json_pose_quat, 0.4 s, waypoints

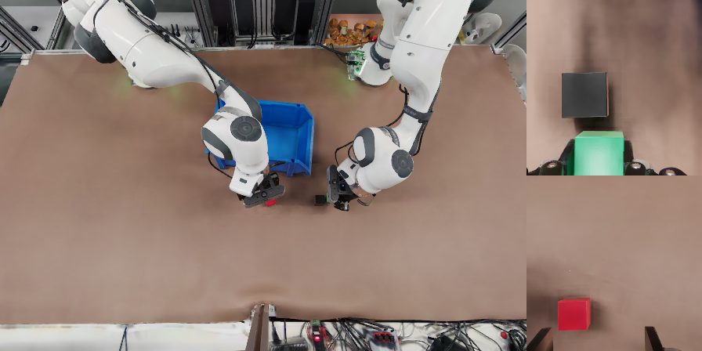R 613 -2 125, 18 6 -98, 35 -94 1, 70. L 592 277 33, -2 -25 -97, -100 4 1, 34. Camera 829 27 939, -34 -2 -94, 0 100 -2
{"right": {"position": [0.613, -0.002, 0.125], "rotation": [0.011, -0.979, -0.179, -0.096], "gripper": 0.070}, "left": {"position": [0.592, 0.277, 0.033], "rotation": [0.094, 0.686, -0.717, 0.085], "gripper": 0.034}}

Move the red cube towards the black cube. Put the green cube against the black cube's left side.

{"right": {"position": [0.604, -0.152, 0.151], "rotation": [0.015, -0.980, -0.180, -0.086]}, "left": {"position": [0.603, 0.268, 0.025], "rotation": [0.097, 0.689, -0.713, 0.089], "gripper": 0.000}}
